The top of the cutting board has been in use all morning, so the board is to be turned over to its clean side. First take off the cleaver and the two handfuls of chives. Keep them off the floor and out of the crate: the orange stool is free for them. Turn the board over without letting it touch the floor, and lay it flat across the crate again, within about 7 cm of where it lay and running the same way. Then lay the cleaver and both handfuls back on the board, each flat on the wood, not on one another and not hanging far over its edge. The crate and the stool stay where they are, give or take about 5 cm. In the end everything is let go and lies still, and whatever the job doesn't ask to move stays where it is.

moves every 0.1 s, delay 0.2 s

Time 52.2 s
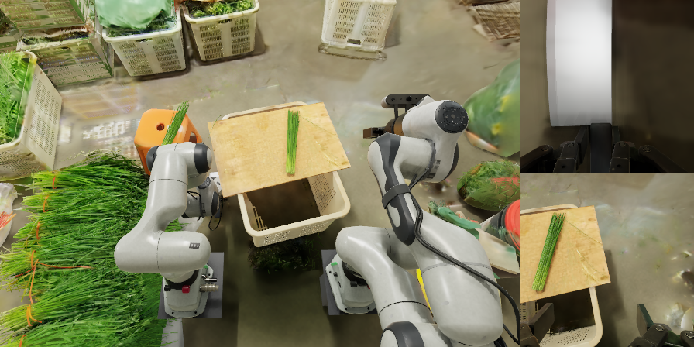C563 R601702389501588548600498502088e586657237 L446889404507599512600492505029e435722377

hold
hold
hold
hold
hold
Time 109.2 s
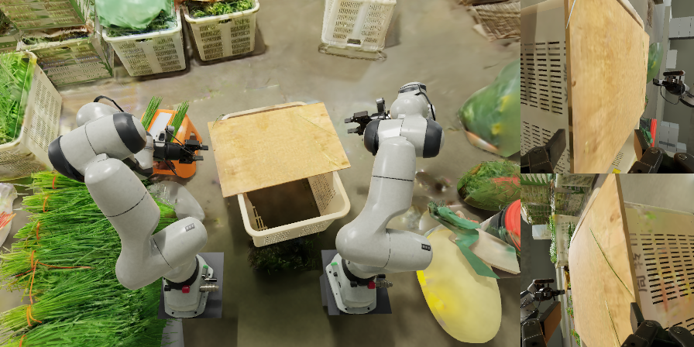C563 R602786459409541509541591495076e609687375 L445786422588542521540409512075e406655348

L498501505
L497500504
L498499503
L500498502
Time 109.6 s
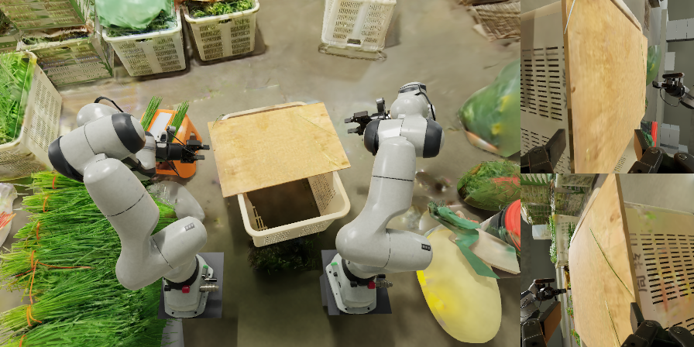C563 R602786459409541509541591495076e609687375 L446787424588541523539409510075e405656348

L502498500
L502498499
L501499499
hold
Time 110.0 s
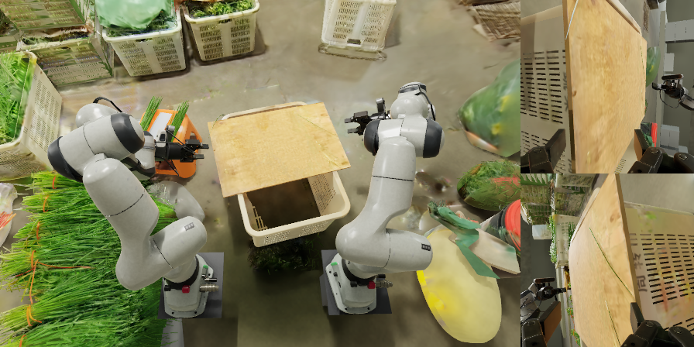C563 R602786459409541509541591495076e609687375 L445787424588540523539409510075e404656348

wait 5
R498512500501500505500 L501512499501500496500
R498525500501500510500 L501525499502500491500
R496537500502500517500 L504536500504500484500
R497548501503499521500 L504545503506499479500
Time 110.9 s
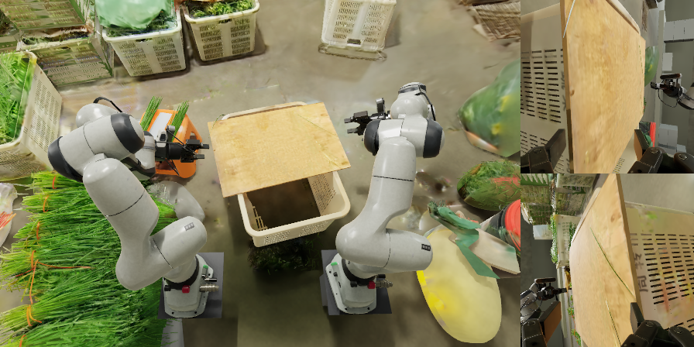C563 R601787458408538509538592495076e612691375 L446788424590538523537408510075e402660350

R490548503504499524500 L511545508507499476500
R482545504505498524500 L518541512508498475500
R474532505505498521500 L525528515507498478500
R468520506504497518500 L530515517507499481500
